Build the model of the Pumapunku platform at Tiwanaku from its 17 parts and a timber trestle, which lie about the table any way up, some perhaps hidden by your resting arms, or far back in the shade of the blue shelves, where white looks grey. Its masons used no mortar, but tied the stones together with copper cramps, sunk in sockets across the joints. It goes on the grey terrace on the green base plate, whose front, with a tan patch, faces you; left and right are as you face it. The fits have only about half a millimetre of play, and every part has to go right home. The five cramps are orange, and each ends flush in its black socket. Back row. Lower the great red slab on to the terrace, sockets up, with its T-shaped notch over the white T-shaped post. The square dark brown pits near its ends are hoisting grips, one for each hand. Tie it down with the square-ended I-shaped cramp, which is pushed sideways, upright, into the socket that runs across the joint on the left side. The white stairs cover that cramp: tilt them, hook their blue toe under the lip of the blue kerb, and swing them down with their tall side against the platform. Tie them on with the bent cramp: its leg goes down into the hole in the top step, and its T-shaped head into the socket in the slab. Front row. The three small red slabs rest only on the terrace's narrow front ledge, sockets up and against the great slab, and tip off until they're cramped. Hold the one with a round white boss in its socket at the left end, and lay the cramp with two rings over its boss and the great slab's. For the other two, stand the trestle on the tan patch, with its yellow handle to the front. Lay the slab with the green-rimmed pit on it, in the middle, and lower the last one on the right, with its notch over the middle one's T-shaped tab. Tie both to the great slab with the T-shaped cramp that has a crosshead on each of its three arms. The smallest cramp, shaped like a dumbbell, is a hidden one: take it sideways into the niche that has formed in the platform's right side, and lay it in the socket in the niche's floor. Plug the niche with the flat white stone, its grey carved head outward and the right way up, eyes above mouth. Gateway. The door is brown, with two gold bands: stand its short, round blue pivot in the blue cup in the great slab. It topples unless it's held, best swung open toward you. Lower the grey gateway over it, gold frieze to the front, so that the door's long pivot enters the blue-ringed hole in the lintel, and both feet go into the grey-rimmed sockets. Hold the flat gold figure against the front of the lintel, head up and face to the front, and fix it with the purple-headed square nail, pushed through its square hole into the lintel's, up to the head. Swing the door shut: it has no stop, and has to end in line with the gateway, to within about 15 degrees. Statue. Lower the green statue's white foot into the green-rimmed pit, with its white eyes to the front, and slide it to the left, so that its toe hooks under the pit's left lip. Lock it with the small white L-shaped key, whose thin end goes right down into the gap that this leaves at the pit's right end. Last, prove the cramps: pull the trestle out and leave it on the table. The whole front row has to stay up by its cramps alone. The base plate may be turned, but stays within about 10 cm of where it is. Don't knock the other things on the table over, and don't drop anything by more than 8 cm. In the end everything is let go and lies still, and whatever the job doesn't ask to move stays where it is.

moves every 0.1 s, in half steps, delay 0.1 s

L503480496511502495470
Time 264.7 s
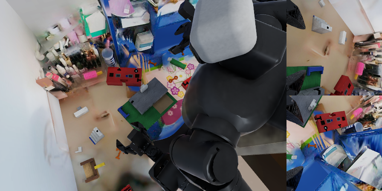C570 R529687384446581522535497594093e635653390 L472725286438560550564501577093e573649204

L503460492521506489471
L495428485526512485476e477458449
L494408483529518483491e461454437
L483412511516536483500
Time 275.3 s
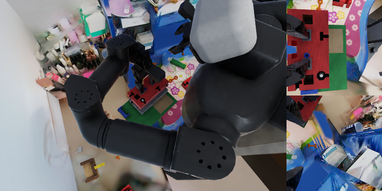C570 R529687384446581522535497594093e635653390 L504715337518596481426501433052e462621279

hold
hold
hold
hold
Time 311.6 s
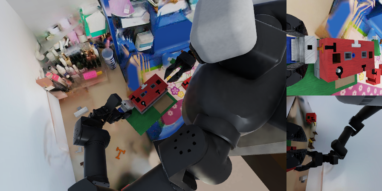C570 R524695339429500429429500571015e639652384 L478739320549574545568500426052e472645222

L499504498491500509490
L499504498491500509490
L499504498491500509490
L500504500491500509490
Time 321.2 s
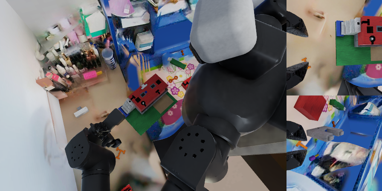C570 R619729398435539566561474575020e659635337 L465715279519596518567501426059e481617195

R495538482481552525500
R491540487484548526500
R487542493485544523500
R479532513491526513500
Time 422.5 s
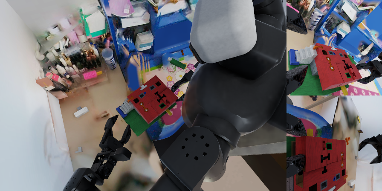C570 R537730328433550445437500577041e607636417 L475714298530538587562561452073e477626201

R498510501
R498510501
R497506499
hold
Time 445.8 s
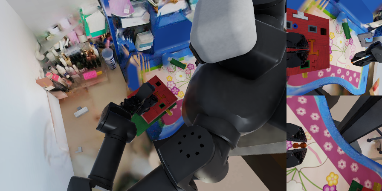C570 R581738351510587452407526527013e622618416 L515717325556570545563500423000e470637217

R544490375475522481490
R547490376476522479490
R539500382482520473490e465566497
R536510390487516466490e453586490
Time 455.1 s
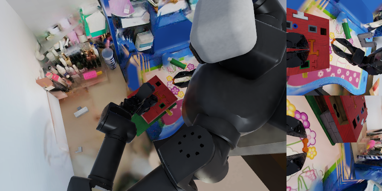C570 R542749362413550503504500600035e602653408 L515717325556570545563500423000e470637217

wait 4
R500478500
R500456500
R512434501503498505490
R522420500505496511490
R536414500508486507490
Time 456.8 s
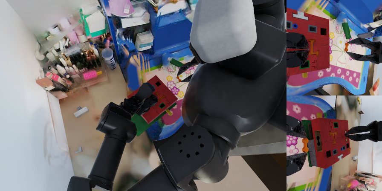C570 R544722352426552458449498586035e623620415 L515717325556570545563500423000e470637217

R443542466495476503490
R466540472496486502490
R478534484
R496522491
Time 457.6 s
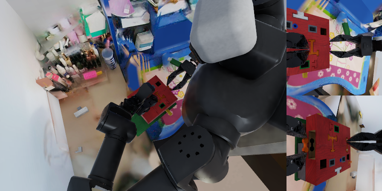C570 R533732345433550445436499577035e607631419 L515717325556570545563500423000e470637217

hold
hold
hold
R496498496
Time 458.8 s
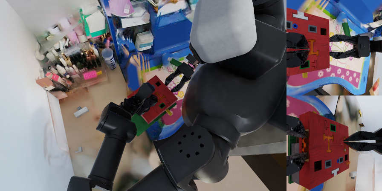C570 R529732341433550446437500578035e605633419 L515717325556570545563500423000e470637217

R498502496
R499504498
R499504498
hold
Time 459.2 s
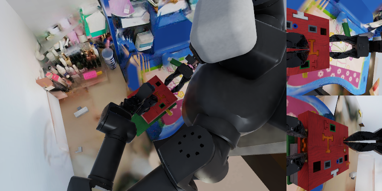C570 R528733340433550446437500578035e604634419 L515717325556570545563500423000e470637217

R498504501
hold
hold
hold
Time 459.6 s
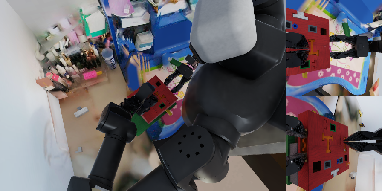C570 R528733340433550446437500578035e604634419 L515717325556570545563500423000e470637217

hold
R500502500500500500514
R500500500500500500508
R500500500500500500506
R502500499
hold
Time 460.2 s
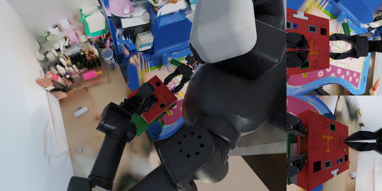C570 R528733340433550446437500578042e604634418 L515717325556570545563500423000e470637217

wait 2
R507496505
R514490511
R518488513
R513484513
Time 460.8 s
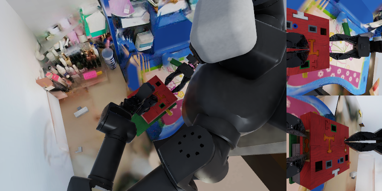C570 R530732341433550446437500578042e606633419 L515717325556570545563500423000e470637217

R513486512
R513486512
R508490507
R499496503
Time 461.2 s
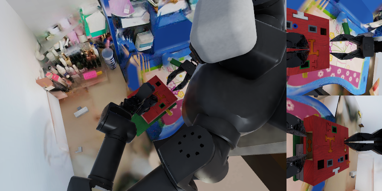C570 R533730344433550446437500578042e609630419 L515717325556570545563500423000e470637217

R497496499500500500460
R497496499500500500460
R497496499500500500468
R498498501500500500487
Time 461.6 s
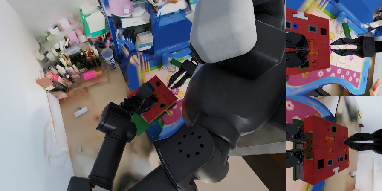C570 R533730344433550446437500578006e610630419 L515717325556570545563500423000e470637217

hold
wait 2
R491500491
R480502483
R472500476
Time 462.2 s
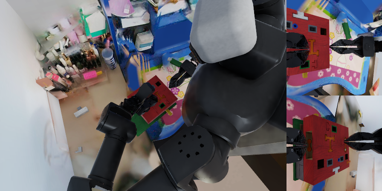C570 R532730343433551446437500578000e609630419 L515717325556570545563500423000e470637217

R470500477
R480502483
R488504490
R490504494
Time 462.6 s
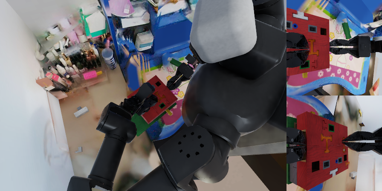C570 R529731340433551446437500578000e605633419 L515717325556570545563500423000e470637217

R494504496
R496506497
R496508497
R499508498
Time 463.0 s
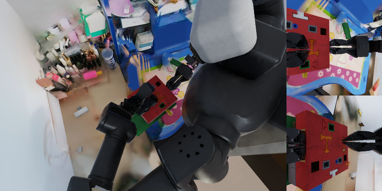C570 R528732340433551446437500578000e604634419 L515717325556570545563500423000e470637217

R499504498
hold
hold
R504494504
R511484508
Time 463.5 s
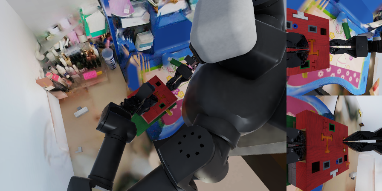C570 R528733339433550446437500578000e604634419 L515717325556570545563500423000e470637217

R522476518
R530474525
R529480526
R522484521
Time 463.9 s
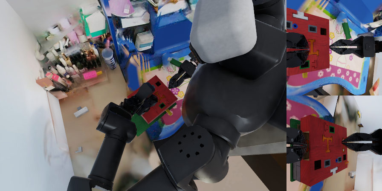C570 R532728343433550446437500578000e610629419 L515717325556570545563500423000e470637217

R510490511
R502496504
hold
hold
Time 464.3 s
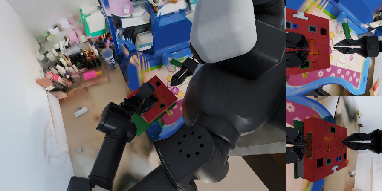C570 R534727345433551446437500578000e613627419 L515717325556570545563500423000e470636217

hold
L476504496500492500540
L453510495499482498540
L416516489499470498540
L396518485499462498540
L378520481498456496540
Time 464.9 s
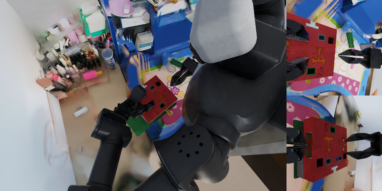C570 R534727345433550446437500578000e613627419 L504719324549569554574499433044e471634213

L377516477498454496535
L372516477496452497521
L376514480496452497510
L377518482495452498500
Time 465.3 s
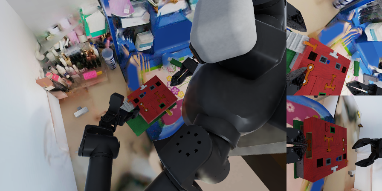C570 R534727345433550446437500578000e613627419 L479722321531568566592495462084e474631207

L377524479495452498500
L378532476494452501500e511514495
L381538473493450504500e510520497
L386536474497448504500
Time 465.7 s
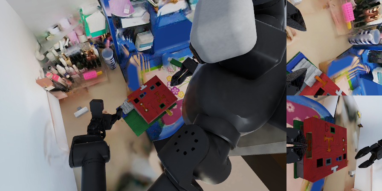C570 R534727345433550446437500578000e613627419 L454727317506571570600494497085e476632205

L391534474498450505500
L389534471498450505500
L390528473501450506500
L401530476500456504500
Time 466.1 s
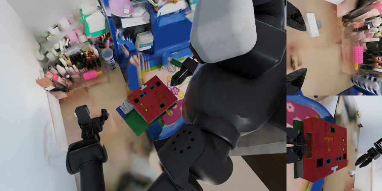C570 R534727345433550446437500578000e613627419 L430734311477571566594498535085e476636207

L415532482499462503500
L444532504499478503500
L472532521500494500500
L490518516
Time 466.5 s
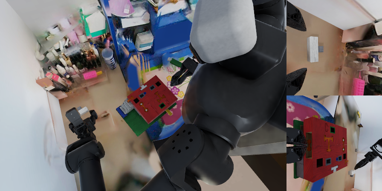C570 R534727345433550446437500578000e613627419 L416741310462571559584500554085e476641212

L496504504
L496500497
L497498499
hold
L490514512
L482528522
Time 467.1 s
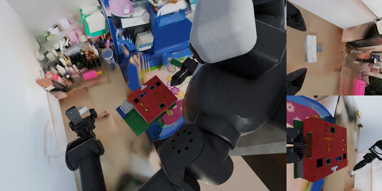C570 R534727345433550446437500578000e613627419 L414742311462571559584500554085e475644215

L484534530
L482532527
L488526520
L490518516
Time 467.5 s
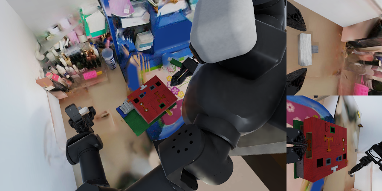C570 R534727345433550446437500578000e613627419 L411748316462571559584500554085e474649222

L496510509500500500460
L499502503500500500460
L500500500500500500460
L500500500500500500460
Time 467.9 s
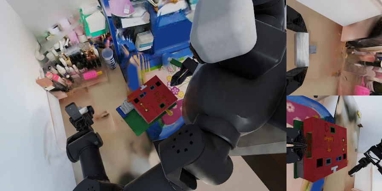C570 R534727345433550446437500578000e613627419 L410750318462571559584500554074e474650225

L500500500500500500460
L500500500500500500460
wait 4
R512486492490508498529 L500476500
R524472486481516494529 L500454500
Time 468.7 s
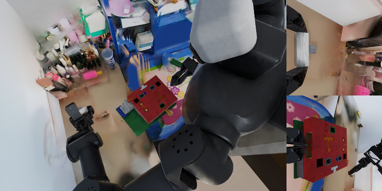C570 R534726345432549446438501578002e613627418 L410750318462571559584500554074e474649224

R528466466470524488523 L517428503502510508490
R519460453462530488509 L538416505505520513490
R520452443456532484500 L578432508510532520490
R525444443453534481500 L604450510513542525490
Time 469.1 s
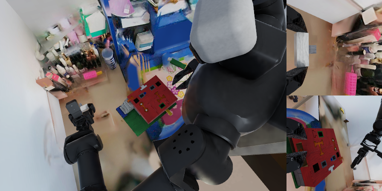C570 R538717339425542449455523586028e616627417 L416735319463566565589505545074e474643215

R520448447458530483500 L627466503512544523490
R512458449463524485500 L623462501510542524490
R491484460478514491500 L619460501510542524490
R478508469493502495500 L615456502513542525490e526486462
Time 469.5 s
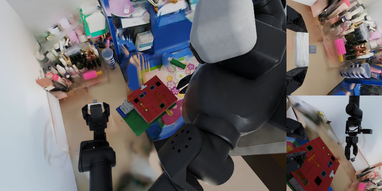C570 R539708329419537454476551583028e617630416 L439725322475553581596522516074e479638205

R481510485e489520496 L614460501513542525490e524490468
R491500496 L611460502513542525490
L614462503513542525490
L619470501512544523490
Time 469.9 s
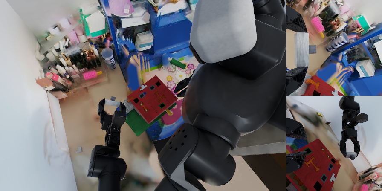C570 R537708326420537453477552582028e615634415 L463716323493541591590541488074e482635200

L620480498512542523490
L617486497510540524490
L620492498512540523490
L623494499514540524490
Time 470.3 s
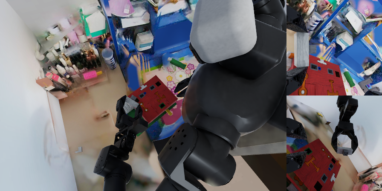C570 R537708326420537453477552582028e615634415 L488712323515535593573559466074e483635199

L622502501516538523490
L622502506518540522490
L613508506517538521490e511544517
L602512507517536521490e513546521
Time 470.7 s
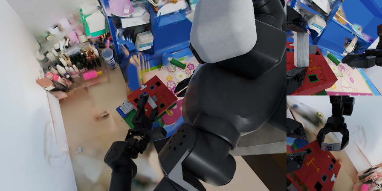C570 R537708326420537453477552582028e615634415 L513712323537529588548576455074e484640201

L572512506512526514490
L548506507509518509490
L524504504505510506490
L508500503
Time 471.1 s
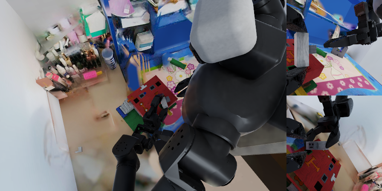C570 R537708326420537453477552582028e615634415 L527715323550526583532583454074e485646204

hold
hold
R509496504493508504500 L498492496502496490490
R521492510486514507500 L499484494504494480490
R523502502484516504500 L501484488503488470490
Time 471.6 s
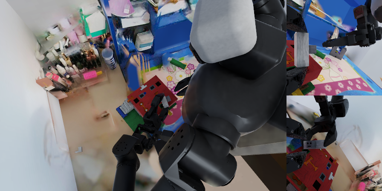C570 R537707328417533456479555581028e615636415 L527713323550523584536583456074e486647205

R514506497484516504500 L503482487503484461490
R495506489490508503500 L506496490501480457490
R481514485 L504510498500476455490
R482506491 L508520503499476458490
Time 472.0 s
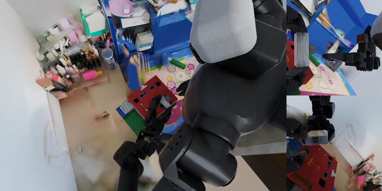C570 R538708327412528461485561577028e614643412 L526710322542507590563569465074e488650205

R494500496 L509524504497478463490
L508524503497484472490
L506524504498490483490
L504516503498494492490
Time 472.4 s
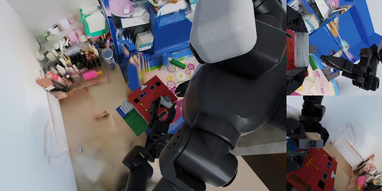C570 R537708326412528461485562577028e612644411 L527714323530499596582552475074e493656207

L503504501
hold
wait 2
R480506492
R462512483
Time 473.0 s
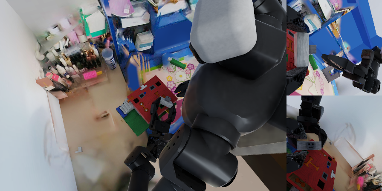C570 R536708326412528461485561577028e612645411 L528715323528499596583550476074e494658208

R455508482
R458508483501500502500
R467508488
R475506490
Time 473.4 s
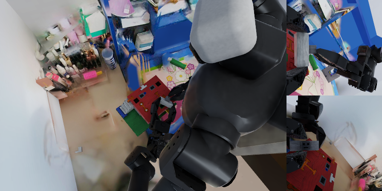C570 R528711323412528461484561578028e607649410 L528715323528499596583550476074e494658208

R487504497502500499471
R496500500500500500471
R498496501498500501481
R498496501500502500481
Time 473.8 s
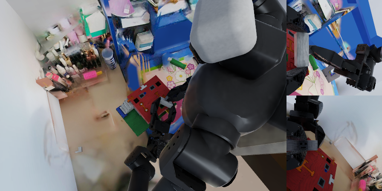C570 R526712322413528461484561578020e605650410 L528715323528499596584550476074e494658208

R498496501500502500481
hold
hold
hold
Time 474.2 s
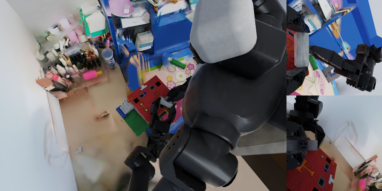C570 R526712322412528461485560578020e605650410 L527715323528499596584550476074e494658208

hold
L500502500500500500514
L500502500500500500506
L502502499
hold
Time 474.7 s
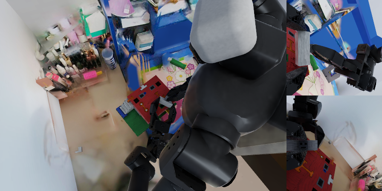C570 R526711322412528461485561578020e605650410 L527715323528499596584550476080e494658208

R502504499
R502504499
L498500487
L492500475
L485502456
L482504446
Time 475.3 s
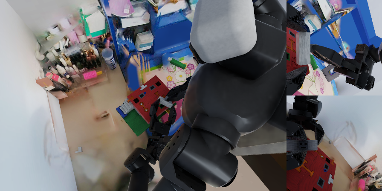C570 R526711322412528461485561578020e605651410 L527714320528498596584550476080e493657207

L483504453
L486504462
L490500480
L495500494
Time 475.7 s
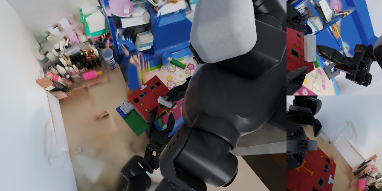C570 R526711322412528461485561578020e605651410 L525715312528499596583550476080e493654204

L496498500
L496498500
L496498500
L496498500
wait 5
R508496507489500501490
R513490513479502502490
R526496525470506504490
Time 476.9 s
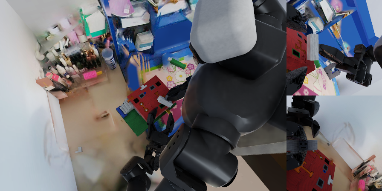C570 R526710323412524460484565574020e605651409 L524715311528499596584550476080e493653204

R534498532464508505490
R545510527463510507490
R548512525462512510490
R546516520464512505490e536520469
